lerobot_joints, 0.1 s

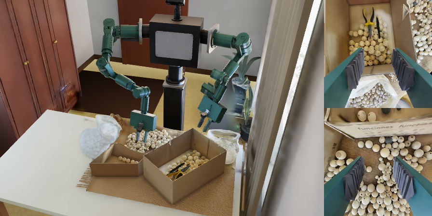R joints -27 90 16 -51 42 78 78, 499 -84 133, 31 -3 -95, -18 -98 -3, 41. L joints 42 108 -98 -102 7 123 29, 465 265 263, 34 -32 -88, -68 -73 1, 40. Camera 1853 384 1335, -80 -20 -56, -24 97 0
{"right_j1.pos": -27.0, "right_j2.pos": 90.4, "right_j3.pos": 16.2, "right_j4.pos": -50.8, "right_j5.pos": 42.3, "right_j6.pos": 78.1, "right_j7.pos": 77.7, "right_grip.pos": 51, "left_j1.pos": 42.1, "left_j2.pos": 107.5, "left_j3.pos": -98.0, "left_j4.pos": -102.0, "left_j5.pos": 6.7, "left_j6.pos": 123.1, "left_j7.pos": 28.8, "left_grip.pos": 50}

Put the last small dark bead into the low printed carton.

{"right_j1.pos": -35.2, "right_j2.pos": 98.4, "right_j3.pos": 18.6, "right_j4.pos": -42.5, "right_j5.pos": 33.4, "right_j6.pos": 75.7, "right_j7.pos": 86.9, "right_grip.pos": 50, "left_j1.pos": 42.2, "left_j2.pos": 107.6, "left_j3.pos": -97.9, "left_j4.pos": -101.7, "left_j5.pos": 6.8, "left_j6.pos": 123.2, "left_j7.pos": 28.8, "left_grip.pos": 50}
